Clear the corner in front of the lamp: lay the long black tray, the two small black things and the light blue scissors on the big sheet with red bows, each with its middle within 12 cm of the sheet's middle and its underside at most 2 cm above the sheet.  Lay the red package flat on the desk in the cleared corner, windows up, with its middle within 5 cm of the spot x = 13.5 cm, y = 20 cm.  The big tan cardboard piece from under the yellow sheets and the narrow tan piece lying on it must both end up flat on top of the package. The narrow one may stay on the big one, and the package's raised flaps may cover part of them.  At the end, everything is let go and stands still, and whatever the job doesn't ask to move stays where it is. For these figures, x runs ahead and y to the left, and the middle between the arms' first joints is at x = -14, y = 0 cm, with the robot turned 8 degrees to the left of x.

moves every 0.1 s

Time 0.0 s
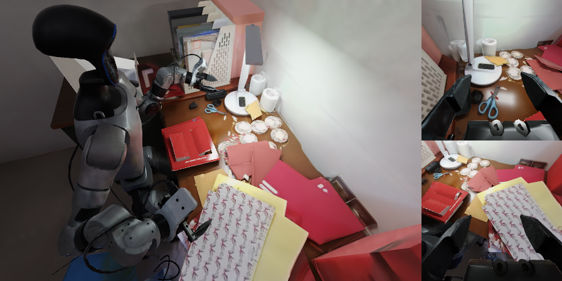C553 R493617286561559554563506422083e428609266 L507621416595532502504495400082e434629394

L502500498500502500500e501499501
L508501491501506501500e502497504
L515502481503512502500e504494508
L521503470504518503500e507490512
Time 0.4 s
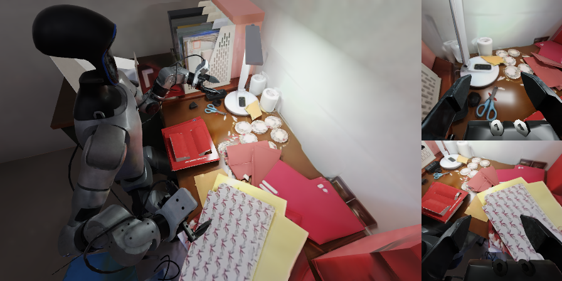C553 R493617286561559554563506422083e428609266 L509622414594534497498496400082e435628395

L523508463505522505500e509487515
L522514460505525508500e509484518
L518521462505525510500e510481519
L512528468505524512500e509479519
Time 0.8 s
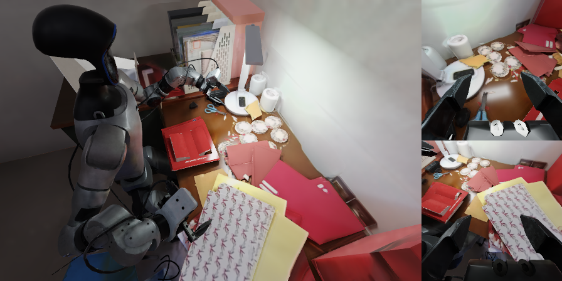C553 R493617286561559554563506422083e428609266 L517627401586543474470503405082e438623401

L505533479504520514500e508478519
L499535493504515515500e507476519
L494535507503510515500e505475518
L491531520503505514500e503475516
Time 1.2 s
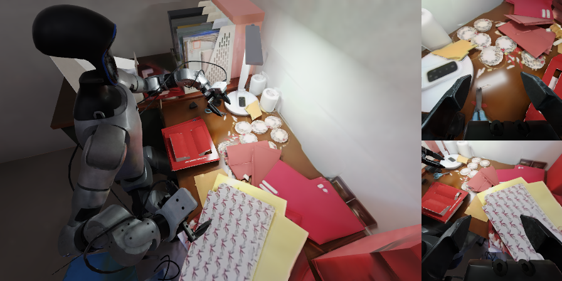C553 R493617286561559554563506422083e428609266 L517642398568563461450501414082e440614408

L489525531503500512500e502476514
L488519539503496510500e500478512
L487512542503493507500e499481510
L489505541503492505500e498483508
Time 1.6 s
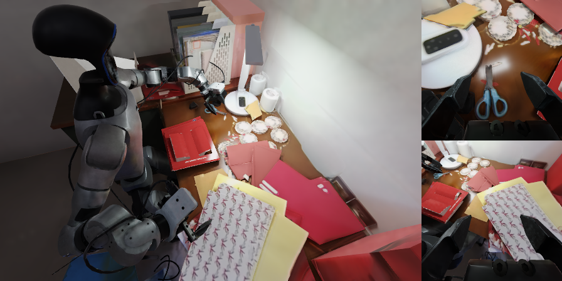C553 R493617286561559554563506422083e428609266 L511650411559574467452499412082e440607412

L493500535503493502500e499486506
L498496524502495500500e500491504
L500494514500496499500e500495502
L503491508499497498500
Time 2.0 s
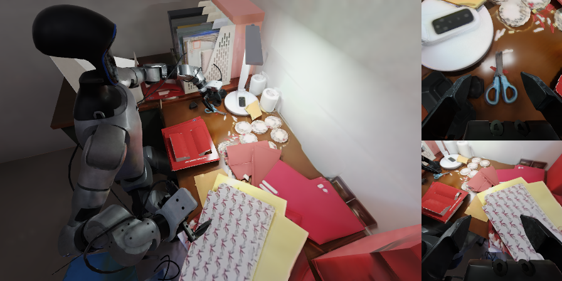C553 R493617286561559554563506422083e428609266 L508652417557577471455499410082e440604414

L505489507499497497500
L505490506500498497500
L505490506500498497500
L505490506500498497500
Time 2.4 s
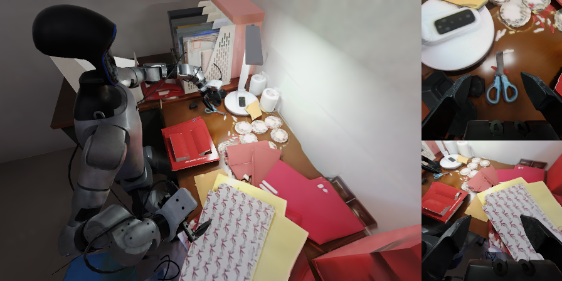C553 R493617286561559554563506422083e428609266 L508652418557577471456499410082e440604414

L505491505499498497500
L503494503
L502496501
L501498500
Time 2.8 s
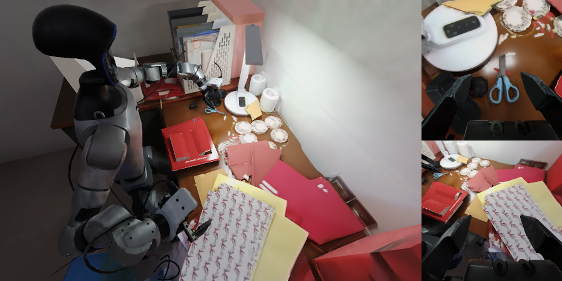C553 R493617286561559554563506422083e428609266 L509650419560575472457500410082e440603414

hold
hold
L503504490500498500460
L505508482500497500460
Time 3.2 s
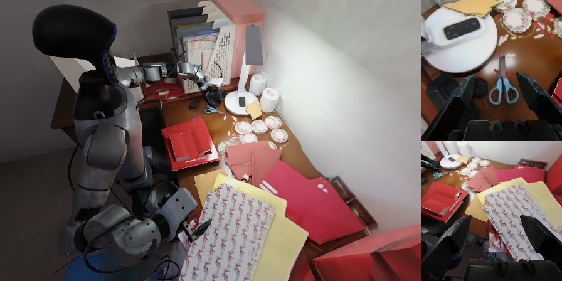C553 R493617286561559554563506422083e428609266 L510650418561575473459501409058e440604414

L505511478500496501469
L502509485499498501488
L500511493
L498514497
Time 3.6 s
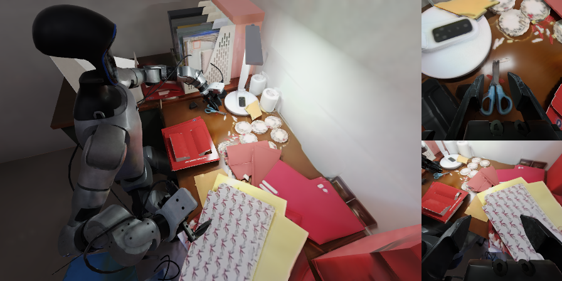C553 R493617286561559554563506422083e428609266 L511652413561575474461500408038e440606413

L498516499
L498515500
L498514500
L497515499
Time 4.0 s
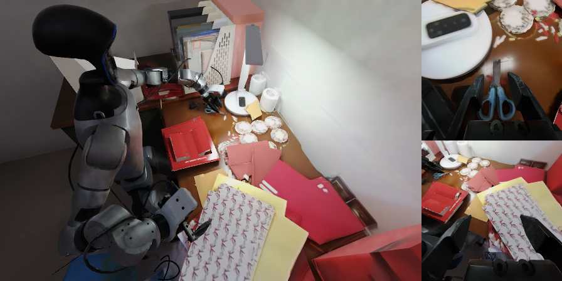C553 R493617286561559554563506422083e428609266 L512655413562574474461500408038e440607412

L496513499
L496512498
L496512498
L496511498501501502463
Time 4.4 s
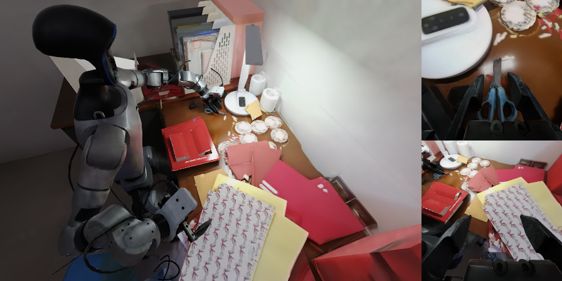C553 R493617286561559554563506422083e428609266 L512657413562574474461500408030e441608411

L496509499501501502463
L496508498501501502479
L496507498500500502488
L496507498500500502488
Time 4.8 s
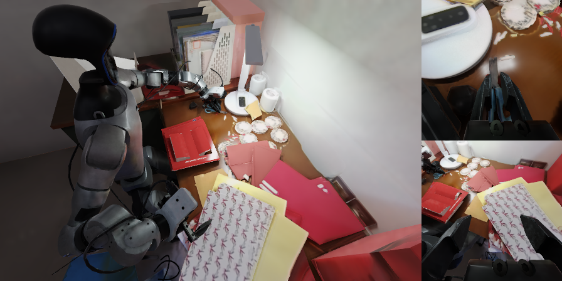C553 R493617286561559554563506422083e428609266 L512657413562574474461501408013e441608411

L496508498500500502488
L496507498
L496507498
L496506499
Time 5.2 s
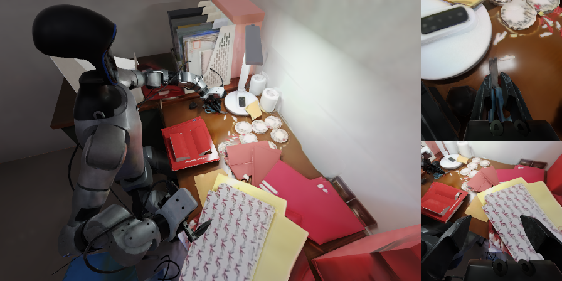C553 R493617286561559554563506422083e428609266 L512658413563574474461501408013e440608411

L496506499
L496506499
L496506499
L496506499
L496506499
L496506499
L496506499
L496506499
L496506499
L496506499
L497486496500498502490
L499466493500496502490
L505466482498489501490
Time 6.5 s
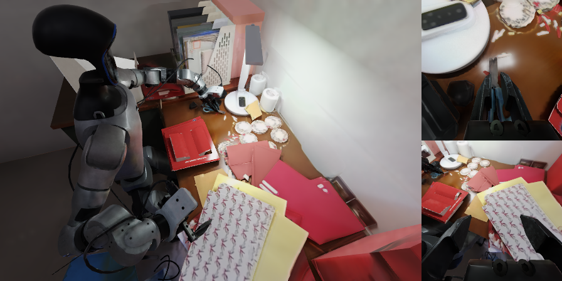C553 R493617286561559554563506422083e428609266 L510656413559577477463500407013e439607413

L514472475499484497490
L516482471499480496490
L514488472499479497490
L514490474499479497490
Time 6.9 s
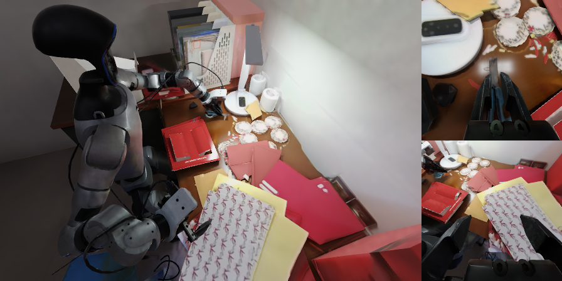C553 R493617286561559554563506422083e428609266 L514652401563577492487500401013e442612408

L514490476500478497490
L514490477501478497490
L513490479501478497490
L513491479501478497490
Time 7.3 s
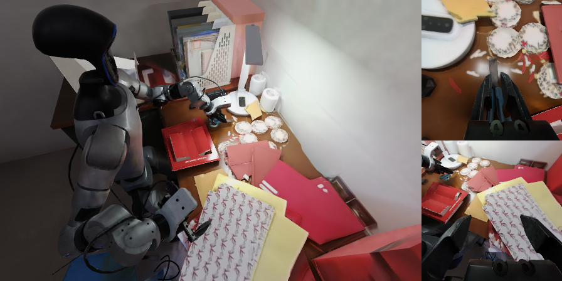C553 R493617286561559554563506422083e428609266 L518652391564577509513501401013e448620396

L513493479500478498490
L513495479500477498490
L513494481501478498490
L512492488502485497490
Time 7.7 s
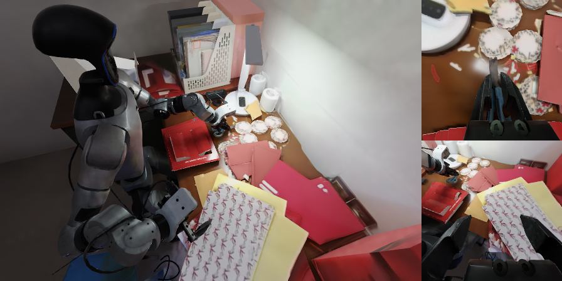C553 R493617286561559554563506422083e428609266 L520653382558578524537501407013e452624382

L510497495503490497490
L509501495502493496490
L509502490501495496490
L508501491501496496490
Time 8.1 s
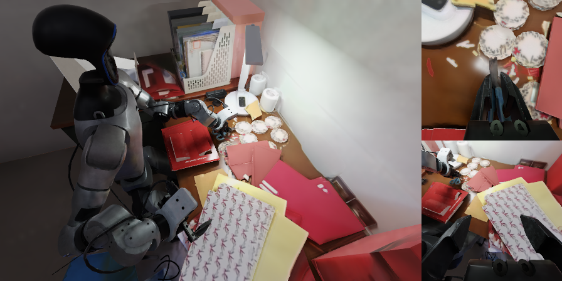C553 R493617286561559554563506422083e428609266 L521655381556577531546502411013e453624378

L507501492501497497490
L507500493501498497490
L507500492501498497490
L507499494501499496490
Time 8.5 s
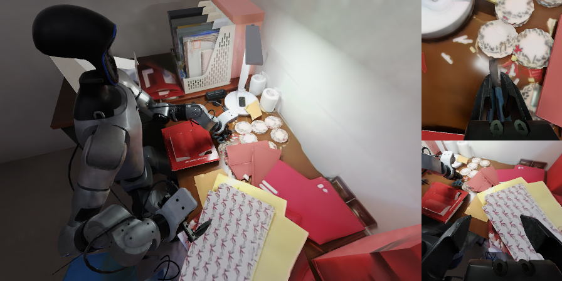C553 R493617286561559554563506422083e428609266 L522658380555576534551502414013e454624376

L506501494501501497490
L504500495501502498490
L502500495
L502500494
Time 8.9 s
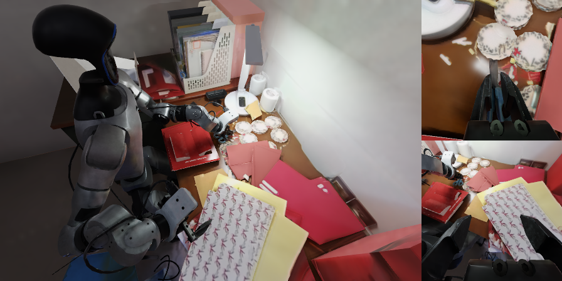C553 R493617286561559554563506422083e428609266 L523658380556575535552501415013e454623376

L502500494
L501500495
L501500495
L501500494
L501500495
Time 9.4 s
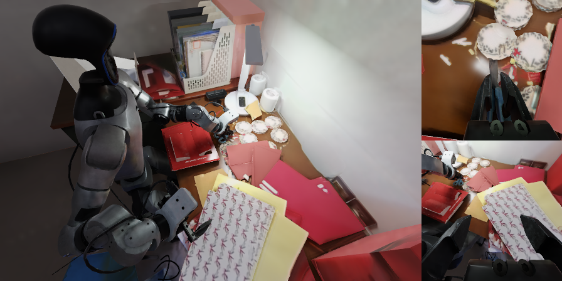C553 R493617286561559554563506422083e428609266 L523658380556575536552502415013e454623376

L501500495
L501500495
L500500496
L500500496
L500500496
L500500496
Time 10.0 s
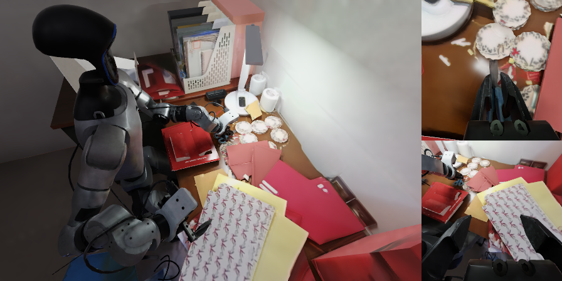C553 R493617286561559554563506422083e428609266 L523658380556575535551502414013e454623376

L500500497
hold
hold
hold
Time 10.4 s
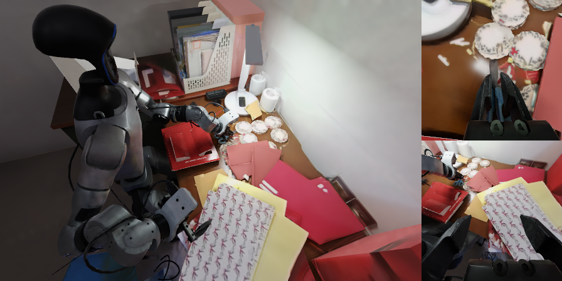C553 R493617286561559554563506422083e428609266 L523658379557575535550502414013e454623376

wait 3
L500500500500500500525
L500500500500500500525
L501498502500500499518
L502496503
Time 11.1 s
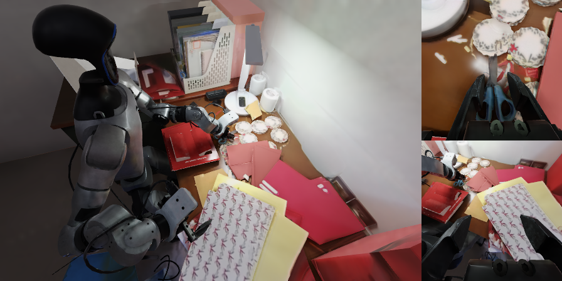C553 R493617286561559554563506422083e428609266 L523659378556576533549502413036e454624375

L502497503
L502497503
L502497503
L502482503
L502467502
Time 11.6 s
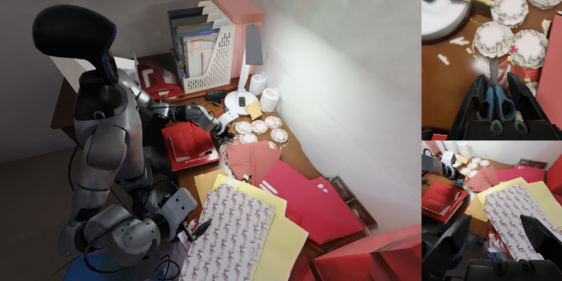C553 R493617286561559554563506422083e428609266 L523656379556575534550502413036e453624376

L491471510500497499524
L480484520499494500524
L474493525499492499513
L474494528500491499500
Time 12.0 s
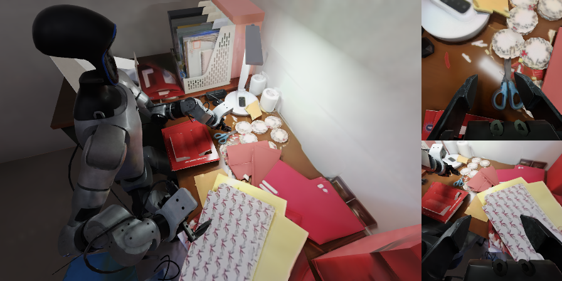C553 R493617286561559554563506422083e428609266 L516651385554575538556502417060e450626378

L473493528500491499500
L474494528499492499500
L473495528499492499500
L472495529499492499500e485508498
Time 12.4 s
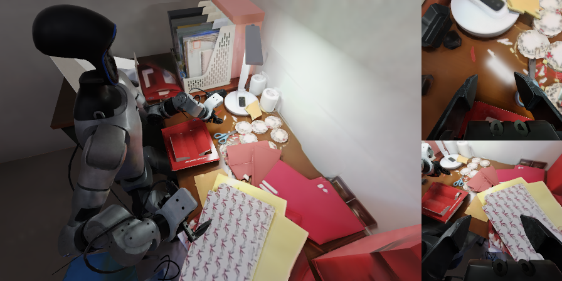C553 R493617286561559554563506422083e428609266 L506650396550575543564502424060e443630380

L473495527500492499500e487507495
L472496530500491500500
L470497532501490500500
L471498529500491500500
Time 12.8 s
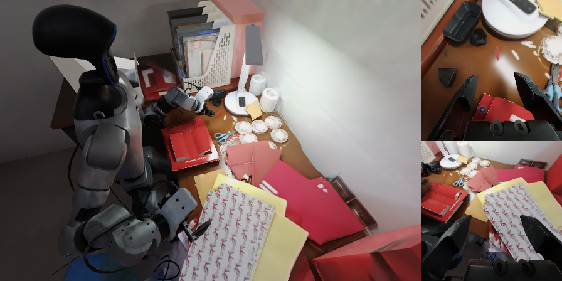C553 R493617286561559554563506422083e428609266 L495648406545575549573501431060e438632380

L471497529500492500500
L471497529500492500500
L473498526499492500500e490502505
L481499517499495500500e493501502
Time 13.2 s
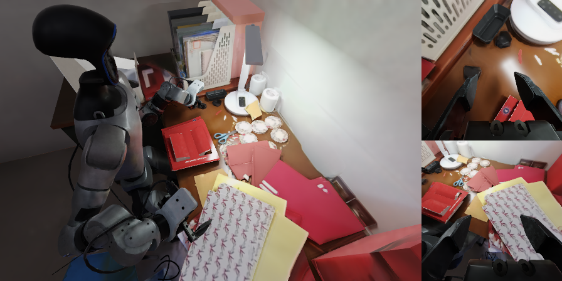C553 R493617286561559554563506422083e428609266 L486647415540575553579501439060e434633382

L484500515499496500500
L485501513500497501500
L485501514500496501500
L487501511500497501500
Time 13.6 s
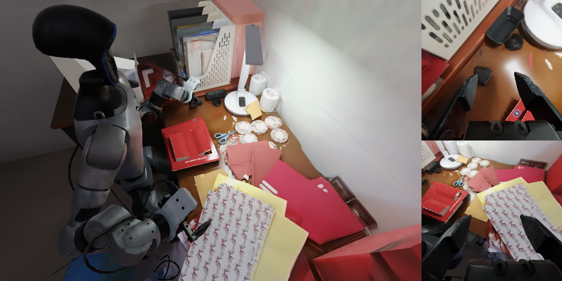C553 R493617286561559554563506422083e428609266 L482647420538575555582501443060e432633384

L489501509500497501500
L490501508e489499510
L491501507499498501500e488499511
L492502506
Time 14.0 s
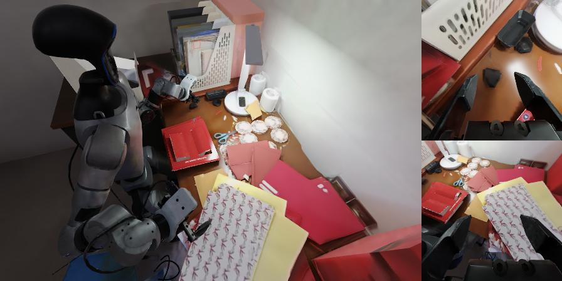C553 R493617286561559554563506422083e428609266 L478646423536574557584501446060e430633386

L495503502498499500500
L493503504
L495502503
L496501503
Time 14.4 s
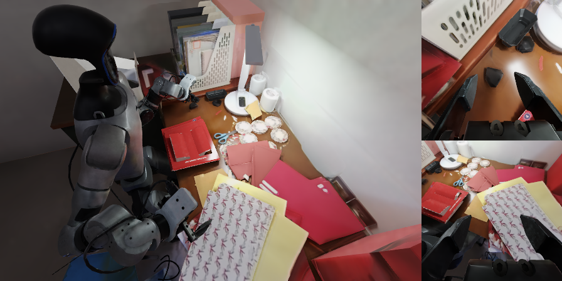C553 R493617286561559554563506422083e428609266 L477646424535575556584501446060e429633387

L497502502
L497502502
L497502502
L496502502
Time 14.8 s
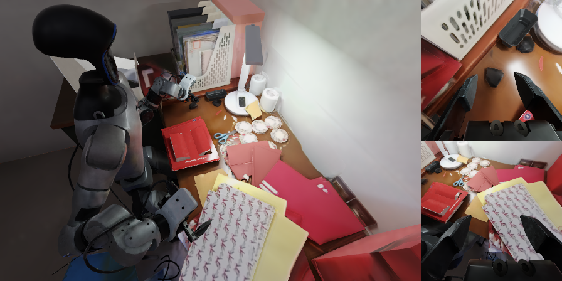C553 R493617286561559554563506422083e428609266 L477647424535575556584501446060e428633387

L498501501
hold
hold
hold
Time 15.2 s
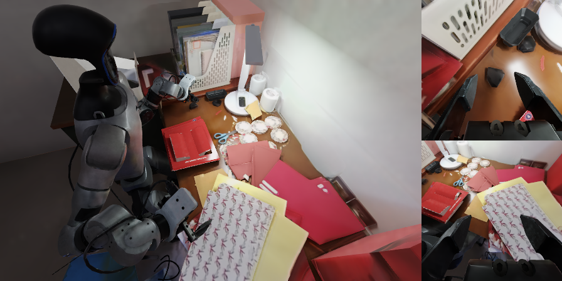C553 R493617286561559554563506422083e429609266 L477647424535575556584501446060e428633387

hold
R501500501e501501500
R504501502502500499500e502502501
R508503505505500499500e505505502
R513504509508501498500e508508503
R517505513510501498500e511511504
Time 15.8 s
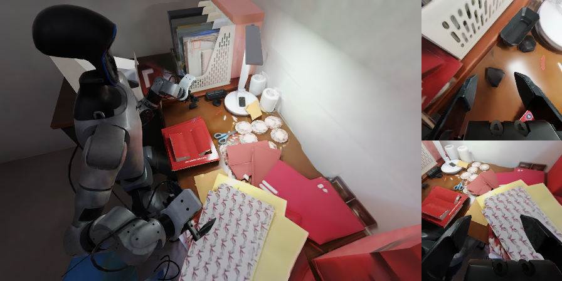C553 R497617288563554556562509422083e431611267 L477647424535575556584501446060e428633387

R521507517512501498500e513512506
R524508522514500498500e516514507
R527509527516500498500e518515509
R530509533517500499500e522515511
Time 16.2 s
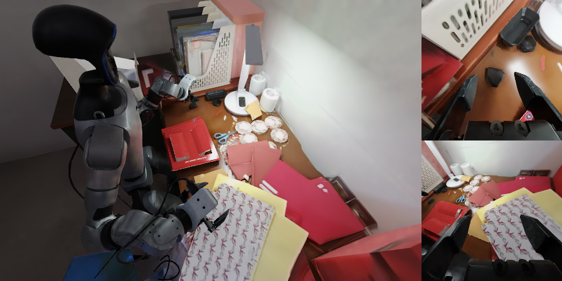C553 R506620295566542563561520423083e437616269 L477647424535575556584501446060e428633387

R531509538518500501500e524515512
R531509545518499502500e527514514
R530509551517499504500e529514517
R529509557516498505500e531512519
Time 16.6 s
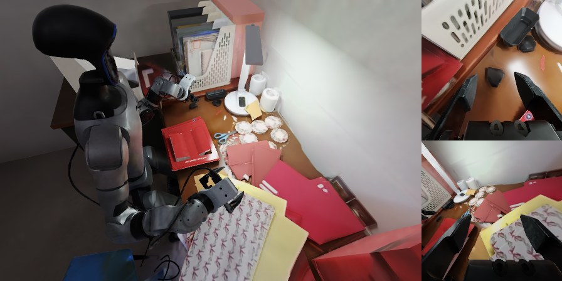C553 R518623309566530569559536428083e447621275 L477647424535575556584501446060e428633387

R526508563515497507500e532510521
R522509568513496509500e533507523
R516508573510495510500e534505525
R510509576507494511500e533501526
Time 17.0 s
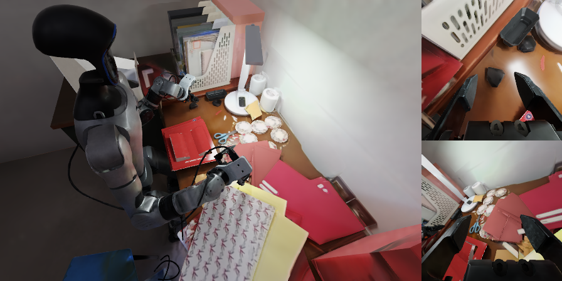C553 R527627332561528574556551435083e459623283 L477647424535575556584501446060e428633387

R504509577503493512500e533498527
R498510576499493512500e533495529
R492511573494493511500e531492529
R486513568491493510500e528490529
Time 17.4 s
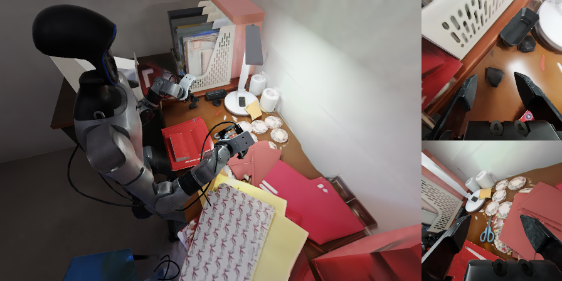C553 R528631356552539576552556436083e470622293 L477647424535575556584501446060e428633387

R483514560487494508500e526488529
R481515552484495506500e524486529
R482514543482496503500e522484528
R483514534480497501500e519482527
